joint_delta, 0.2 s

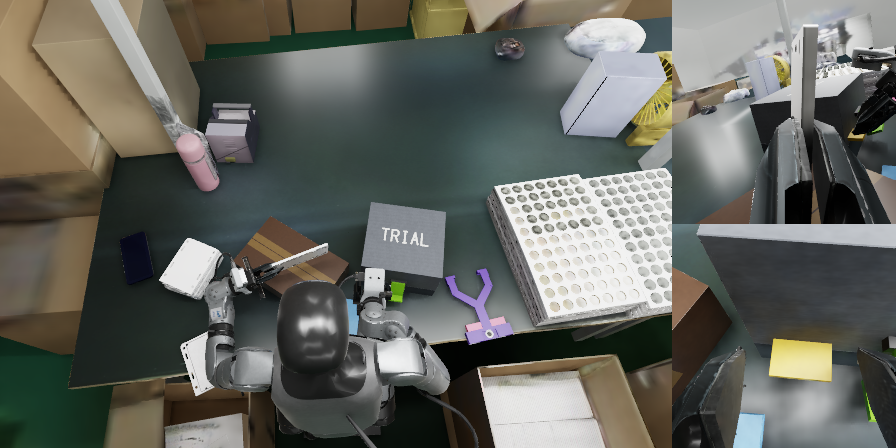R joints -4 -25 23 -48 70 47 -77, 239 -120 86, 76 -9 -64, -12 -99 0, 62. L joints -15 37 0 16 -46 -26 -79, 263 116 178, 27 -93 26, -92 -33 -23, 6. Camera -131 -30 1120, 47 0 -88, -5 -100 -2

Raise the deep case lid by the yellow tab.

R500500500500500500500501 L517500511501493469478494
